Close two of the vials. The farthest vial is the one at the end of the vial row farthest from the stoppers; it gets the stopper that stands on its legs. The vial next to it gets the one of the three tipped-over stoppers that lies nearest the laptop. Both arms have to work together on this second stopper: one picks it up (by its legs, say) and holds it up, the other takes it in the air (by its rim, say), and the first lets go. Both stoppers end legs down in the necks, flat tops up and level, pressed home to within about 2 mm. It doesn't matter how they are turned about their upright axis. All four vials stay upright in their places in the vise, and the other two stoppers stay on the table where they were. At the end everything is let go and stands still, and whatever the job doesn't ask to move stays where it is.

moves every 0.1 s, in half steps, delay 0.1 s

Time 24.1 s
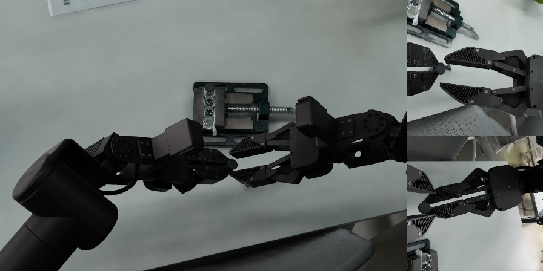C572 R513739316417556497504512599034e633676269 L512744316573567514519500402008e424692233

R498506500
R498504502
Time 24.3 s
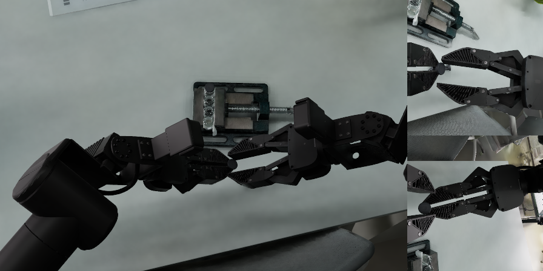C572 R512739316417556497504512599034e632676269 L512744316573567514519500402008e424692233

R498502500502502500492
R500502500502502500492
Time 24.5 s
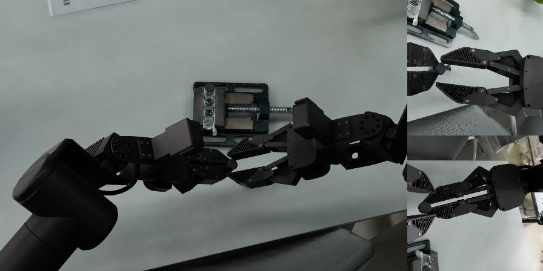C572 R512739316417556497504512599033e632676269 L512744316573567514519500402008e424692233

R500500498500500500484
R502500500500500500484
